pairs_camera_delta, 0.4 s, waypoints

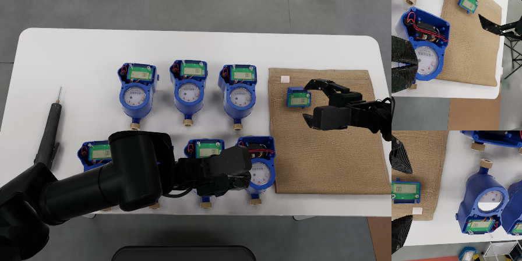R 298 -79 920, -39 -20 90, -5 -97 -24, 66. L 125 114 827, 66 12 74, 19 93 -31, 0. Camera 958, 3 -33 -94

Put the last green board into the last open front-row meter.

R: position x=+56 y=-4 z=+39 rotation rx=+3.3 ry=-0.1 rz=+0.5 grip=+1 | L: position x=+33 y=-1 z=-2 rotation rx=-0.1 ry=+0.9 rz=+0.6
